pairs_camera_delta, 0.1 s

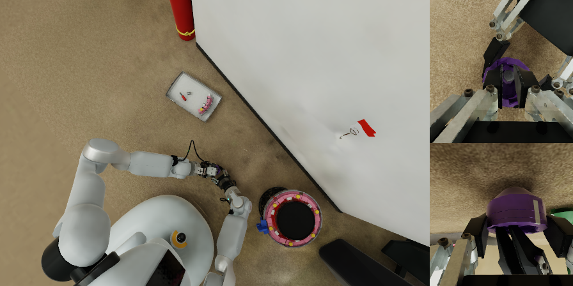R -3 154 1235, -45 -55 70, -80 61 -4, 58. L 13 161 1213, 59 16 79, -17 98 -7, 17. Camera 1267, 0 -6 -100

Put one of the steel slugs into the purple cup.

R: position x=-4 y=+0 z=+0 rotation rx=+0.1 ry=-0.3 rz=-0.3 grip=-13 | L: position x=-6 y=+0 z=+5 rotation rx=+0.1 ry=-0.9 rz=-0.3 grip=+1
